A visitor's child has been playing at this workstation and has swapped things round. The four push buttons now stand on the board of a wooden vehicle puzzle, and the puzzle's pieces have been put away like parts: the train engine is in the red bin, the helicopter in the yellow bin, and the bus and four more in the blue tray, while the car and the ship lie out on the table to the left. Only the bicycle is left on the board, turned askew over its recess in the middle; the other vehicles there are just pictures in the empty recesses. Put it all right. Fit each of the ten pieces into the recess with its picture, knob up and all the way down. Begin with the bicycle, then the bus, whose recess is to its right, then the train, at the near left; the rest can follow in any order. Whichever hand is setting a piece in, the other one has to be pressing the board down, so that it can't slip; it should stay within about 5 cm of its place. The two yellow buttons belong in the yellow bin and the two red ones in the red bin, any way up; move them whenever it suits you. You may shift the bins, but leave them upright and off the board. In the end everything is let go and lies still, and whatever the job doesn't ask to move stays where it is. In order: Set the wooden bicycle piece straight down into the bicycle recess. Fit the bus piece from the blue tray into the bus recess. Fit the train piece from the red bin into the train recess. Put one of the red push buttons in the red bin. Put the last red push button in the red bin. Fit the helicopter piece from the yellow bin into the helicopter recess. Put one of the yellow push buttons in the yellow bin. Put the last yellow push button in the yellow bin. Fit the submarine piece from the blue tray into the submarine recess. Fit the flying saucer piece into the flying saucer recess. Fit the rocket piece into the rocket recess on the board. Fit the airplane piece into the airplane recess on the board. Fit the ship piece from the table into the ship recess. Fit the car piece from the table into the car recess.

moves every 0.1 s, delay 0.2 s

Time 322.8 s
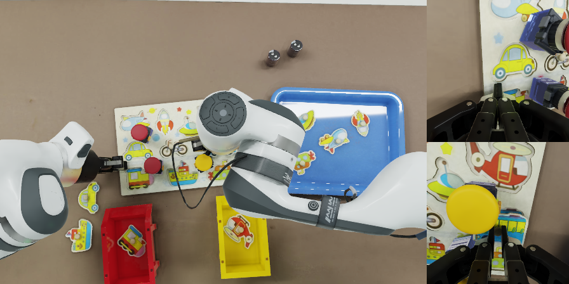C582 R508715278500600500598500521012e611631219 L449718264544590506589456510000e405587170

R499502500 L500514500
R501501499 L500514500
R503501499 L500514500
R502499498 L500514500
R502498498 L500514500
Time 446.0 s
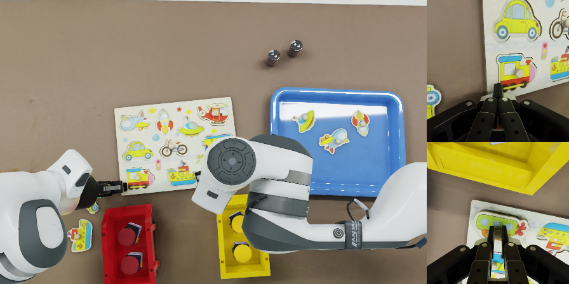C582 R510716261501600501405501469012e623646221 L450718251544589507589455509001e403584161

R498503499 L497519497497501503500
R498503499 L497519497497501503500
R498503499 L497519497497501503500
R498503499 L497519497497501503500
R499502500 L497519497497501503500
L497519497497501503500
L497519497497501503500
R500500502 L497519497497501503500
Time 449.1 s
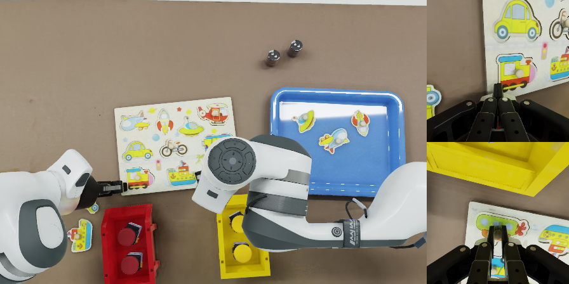C582 R510718261500600500405500470012e624647221 L450718251544589507589455509001e403584161

R500504497 L497519497497501503500
R500504497 L497519497497501503500
R501503498 L497519497497501503500
R501503498 L497519497497501503500
R501503498 L497519497497501503500
R501502498500500499516 L497519497497501503500
R501501498500500499516 L497519497497501503500
R501500498500500499516 L497519497497501503500
R501497499500500499508 L497519497497501503500
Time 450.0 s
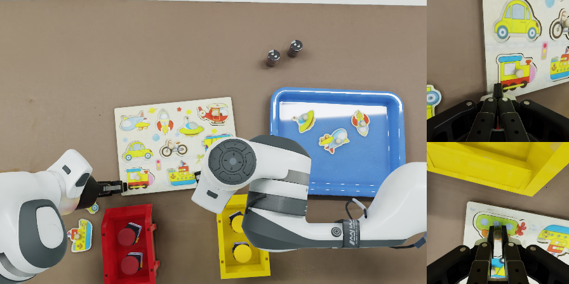C582 R509718260499600500405500470016e624647221 L450718251544589507589455509001e403584161

R503486500500503499500 L497519497497501503500
R503477500500506499500 L497519497497501503500
R503469500500514499500 L497519497497501503500
R504462500500520498500 L497519497497501503500
R509461502499524497500 L497519497497501503500
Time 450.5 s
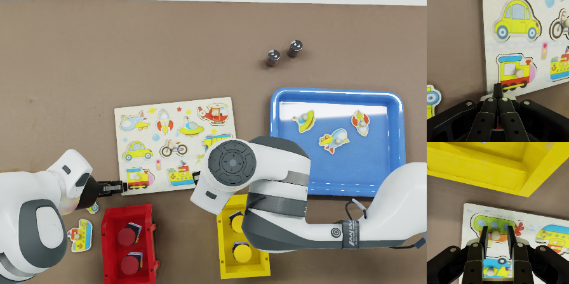C582 R508717260498600501403498475028e624646221 L450718251544589507589455509001e403584161

R514461504499526497500 L497519497497501503500
R520468509499527497500 L497519497497501503500
R525475514499527497500 L497519497497501503500
R529482516498527497500 L497519497497501503500
R530487516497527498500 L497519497497501503500
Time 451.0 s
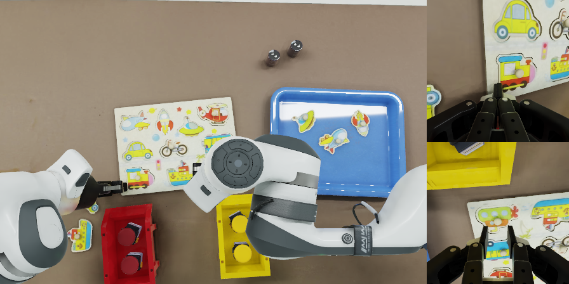C582 R511707262498600502400498507028e626642220 L450718251544589507589455509001e403584161

R530488516497527498500 L497519497497501503500
R529489515497527498500 L497519497497501503500
R528489515498527498505 L497519497497501503500
R528489515498527498505 L497519497497501503500
R528489515498527498505 L497519497497501503500
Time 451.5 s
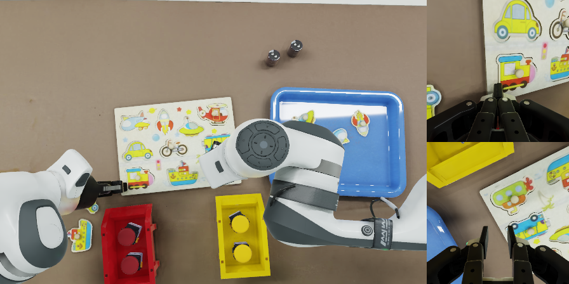C582 R520707268498600501409498540029e631640217 L450718251544589507589455509001e403584161

R528489516498528498500 L497519497497501503500
R528490516498528498500 L497519497497501503500
R528490517498528498500 L497519497497501503500
R527490517498527498500 L497519497497501503500
R526489518498527499500 L497519497497501503500
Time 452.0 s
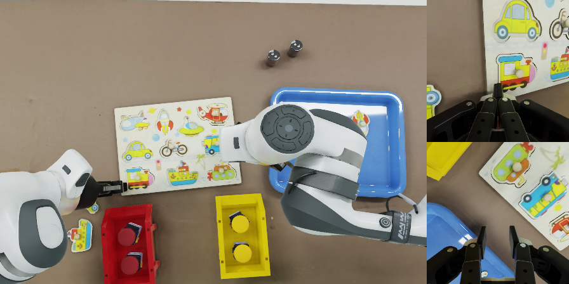C582 R530707273499600501428499570034e636639215 L450718251544589507589455509001e403584161

R526489518498527499500 L497519497497501503500
R525489518499528499500 L497519497497501503500
R525489518499528499500 L497519497497501503500
R525489518499528499500 L497519497497501503500
R525488518498527500500 L497519497497501503500
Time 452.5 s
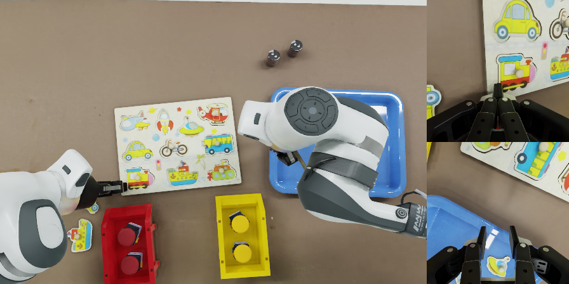C582 R539707279500600501457499590034e640637213 L450718251544589507589455509001e403584161

R525488519498527500500 L497519497497501503500
R525488519498527500505 L497519497497501503500
R525489519498528500505 L497519497497501503500
R524489518499528500505 L497519497497501503500
R524489518499528500500 L497519497497501503500
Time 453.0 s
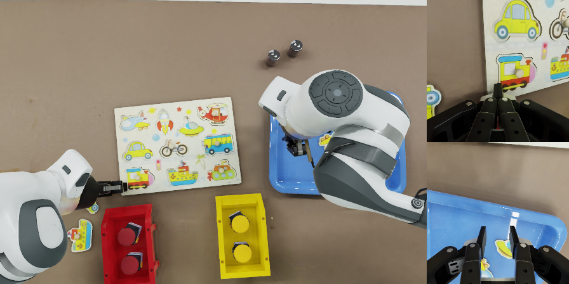C582 R548707285500600501490499599038e643636211 L450718251544589507589455509001e403584161

R524490518499527500500 L497519497497501503500
R524491518498527500500 L497519497497501503500
R523496517498526500500 L497519497497501503500
R522500516498524500500 L497519497497501503500
R516507513498516500500 L497519497497501503500
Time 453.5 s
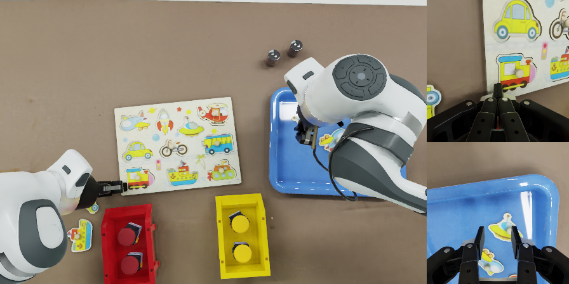C582 R558708291500600501525499597039e645635209 L450718251544589507589455509001e403584161

R511510509498509500500 L497519497497501503500
R506510507499504500500 L497519497497501503500
R504507506 L497519497497501503500
R501501505 L497519497497501503500
R500496505 L497519497497501503500
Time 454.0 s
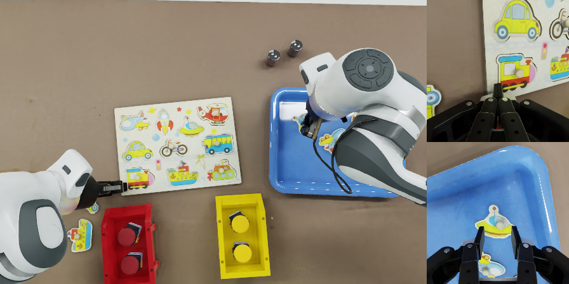C582 R562714294501600500537500593039e645636209 L450718251544589507589455509001e403584161

R499493505 L497519497497501503500
R499493505 L497519497497501503500
R499493504 L497519497497501503500
R499493504 L497519497497501503500
R499493504 L497519497497501503500
R499493504 L497519497497501503500
R499498503 L497519497497501503500
R499503501 L497519497497501503500
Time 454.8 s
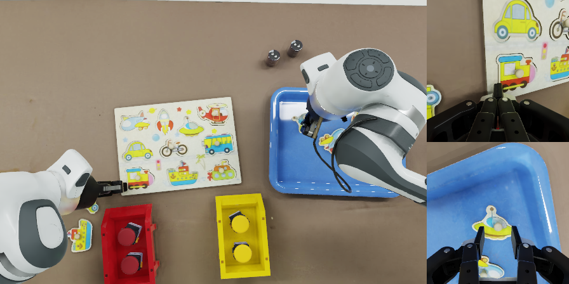C582 R563714295500600500538500593039e645636209 L450718251544589507589455509001e403584161

R500505500 L497519497497501503500
R500508499 L497519497497501503500
R500511500 L497519497497501503500
R500513500 L497519497497501503500
R500514500 L497519497497501503500
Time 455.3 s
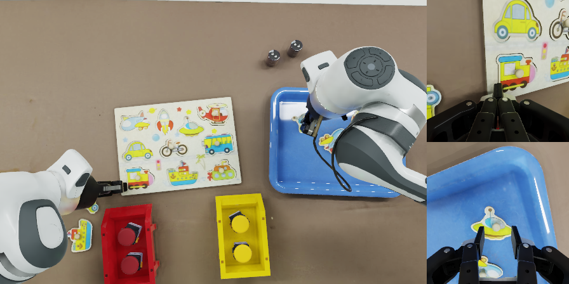C582 R563714295500600500538500593039e645636209 L450718251544589507589455509001e403584161

R499512501 L497519497497501503500
R498509502 L497519497497501503500
R498507502 L497519497497501503500
R498506502 L497519497497501503500
R498505502 L497519497497501503500
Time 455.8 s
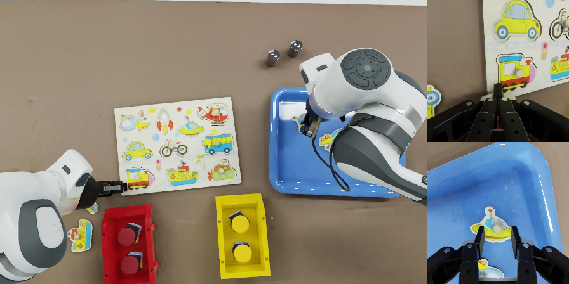C582 R563717295501600499538501593039e645636210 L450718251544589507589455509001e403584161

R498505502 L497519497497501503500
R498505502 L497519497497501503500
R498504501 L497519497497501503500
R498503501 L497519497497501503500
R498502500 L497519497497501503500
L497519497497501503500
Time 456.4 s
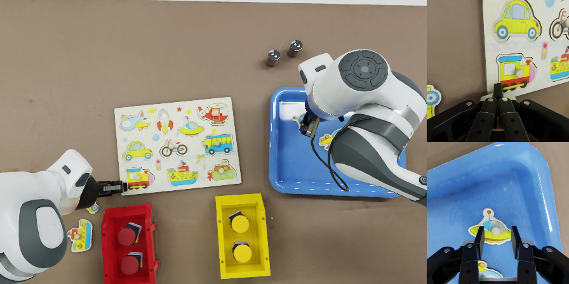C582 R563718295501600500538500593039e645637210 L450718251544589507589455509001e403584161

L497519497497501503500
L497519497497501503500
L497519497497501503500
L497519497497501503500
L497519497497501503500
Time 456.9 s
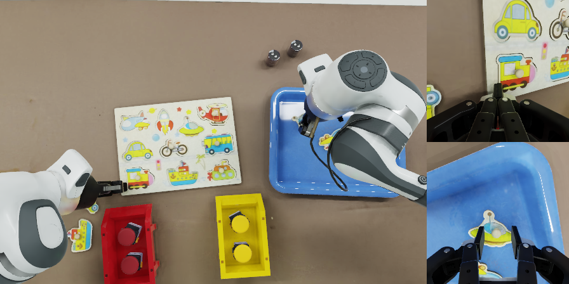C582 R562718295501600500538500593039e645637210 L450718251544589507589455509001e403584161

L497519497497501503500
L497519497497501503500
L497519497497501503500
L497519497497501503500
L497519497497501503500
R501500499499500500462 L497519497497501503500
R501500499499500500462 L497519497497501503500
R501500499499500500463 L497519497497501503500
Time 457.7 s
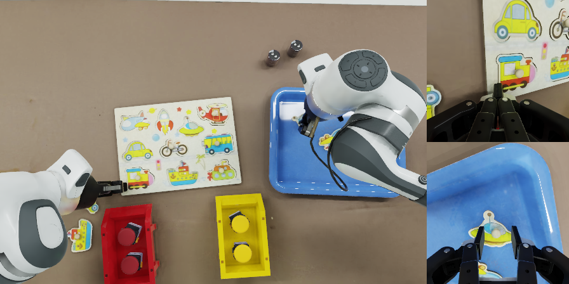C582 R562718295500600500538500593038e645637210 L450718251544589507589455509001e403584161

R501500499499500500479 L497519497497501503500
R501500499499500500488 L497519497497501503500
R501500499499500500488 L497519497497501503500
R501500499499500500488 L497519497497501503500
L497519497497501503500
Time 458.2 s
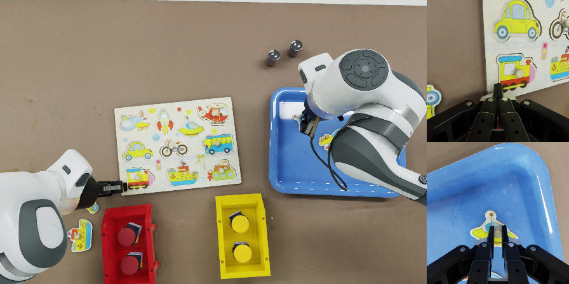C582 R562718296500600500538500592012e645637210 L450718251544589507589455509001e403584161

L497519497497501503500
L497519497497501503500
L497519497497501503500
R499488499500502500490 L497519497497501503500
R499477499500504500490 L497519497497501503500
R495463498500509500490 L497519497497501503500
R492454497500514500490 L497519497497501503500
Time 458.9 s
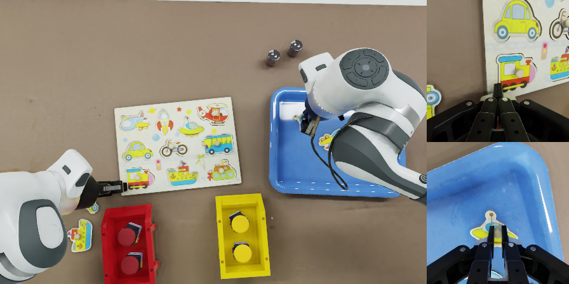C582 R562716296500600500539500592012e645637210 L450718251544589507589455509001e403584161

R481463496500517500490 L497519497497501503500
R472474496500518498490 L497519497497501503500
R463486496500518497490 L497519497497501503500
R458493496500517496490 L497519497497501503500
R457495498500517496490 L497519497497501503500
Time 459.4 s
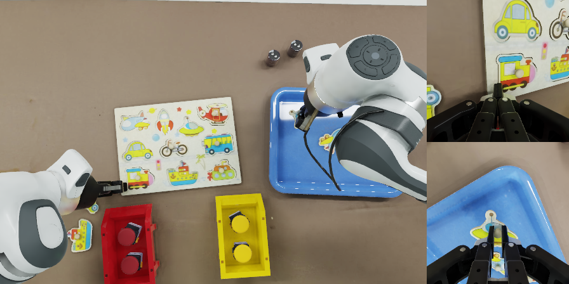C582 R554705294497600499555503584012e641635211 L450718251544589507589455509001e403584161

R459496499500518496490 L497519497497501503500
R460495500501518497490 L497519497497501503500
R461494500501518497490 L497519497497501503500
R461494500501518497490 L497519497497501503500
R461493501501518497490 L497519497497501503500
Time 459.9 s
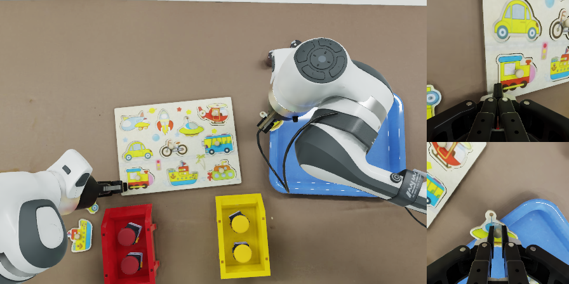C582 R536706292497600498571503571012e629635216 L450718251544589507589455509001e403584161

R461493502501518497490 L497519497497501503500
R460493502502518497490 L497519497497501503500
R460492502502518497490 L497519497497501503500
R460492502502518497490 L497519497497501503500
R460491502502519497490 L497519497497501503500
